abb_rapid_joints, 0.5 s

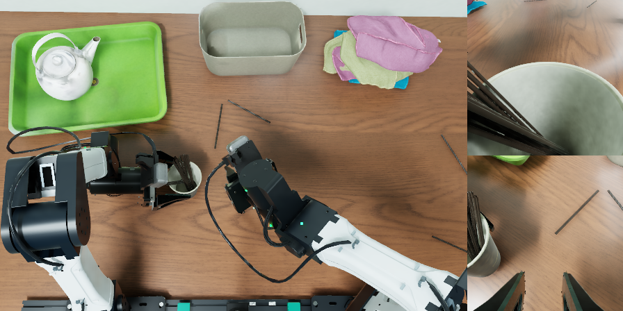R joints 48 80 41 -1 10 9, 283 11 134, 64 43 -63, 55 -84 0, 23. L joints 6 114 48 -37 76 103, 274 118 63, 6 -97 -23, -100 -6 0, 66. Camera 44 39 904, 33 -3 -94, -1 -100 3
T_ROB_R: MoveAbsJ [47.9,79.9,40.9,-1.1,10.5,9.1], vmax, fine, tool0;
T_ROB_R: g_MoveTo 23.3;
T_ROB_L: MoveAbsJ [5.6,114.5,48.1,-36.6,76.5,103.1], vmax, fine, tool0;
T_ROB_L: g_MoveTo 66.1;

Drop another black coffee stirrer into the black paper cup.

T_ROB_R: MoveAbsJ [30.0,71.4,42.2,-17.4,-3.5,-1.2], vmax, fine, tool0;
T_ROB_R: g_MoveTo 24.2;
T_ROB_L: g_MoveTo 65.5;
